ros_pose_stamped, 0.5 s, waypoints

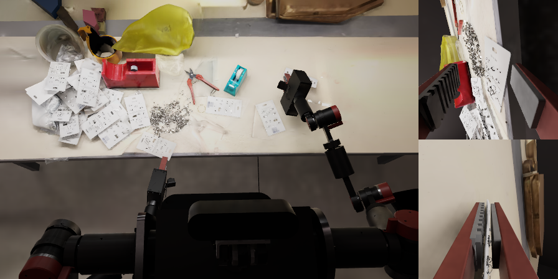R 619 -269 45, 84 6 -53, 53 -22 82, 5. L 283 199 45, 90 -15 -41, -39 16 -91, 44. Camera 17 50 1187, 30 -1 -95, -2 -100 0
right_pose: {position: {x: 0.6186, y: -0.2690, z: 0.0446}, orientation: {x: 0.675, y: 0.557, z: 0.394, w: 0.280}}
right_gripper: {position: 0.0051}
left_pose: {position: {x: 0.2834, y: 0.1989, z: 0.0447}, orientation: {x: -0.513, y: 0.665, z: -0.396, w: 0.371}}
left_gripper: {position: 0.0443}

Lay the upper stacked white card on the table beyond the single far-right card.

right_pose: {position: {x: 0.6202, y: -0.2703, z: 0.0404}, orientation: {x: 0.674, y: 0.559, z: 0.393, w: 0.280}}
right_gripper: {position: 0.0371}
left_pose: {position: {x: 0.2834, y: 0.1989, z: 0.0446}, orientation: {x: -0.513, y: 0.665, z: -0.396, w: 0.371}}
left_gripper: {position: 0.0447}
